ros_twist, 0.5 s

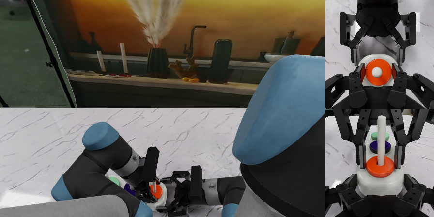R 373 -1 27, 13 90 -42, 99 -14 1, 83. L 375 20 60, -6 -43 -90, -99 14 0, 48. Camera 79 -9 727, 70 0 -71, 0 -100 0

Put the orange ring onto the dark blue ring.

right_twist: {linear: {x: 0.000, y: 0.000, z: 0.000}, angular: {x: 0.00, y: 0.00, z: 0.00}}
right_gripper: {position: 0.044}
left_twist: {linear: {x: 0.001, y: -0.002, z: 0.051}, angular: {x: 0.00, y: 0.00, z: 0.00}}
left_gripper: {position: 0.008}
